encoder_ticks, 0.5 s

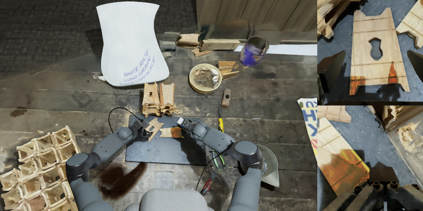R joints -1 68 -84 53 62 -10 -4, 625 -80 95, 47 33 -82, 82 -51 26, 0. L joints 15 -57 57 -56 -55 14 11, 595 132 87, 46 -41 -79, -70 -71 -4, 84. Camera 55 27 1548, 44 3 -90, 4 -100 -1
2035,2827,1093,2649,2750,1931,2004,0,2222,1400,2697,1408,1425,2206,2171,84

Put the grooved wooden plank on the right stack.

2035,2827,1094,2647,2750,1931,2002,0,2211,1390,2693,1437,1431,2202,2243,101
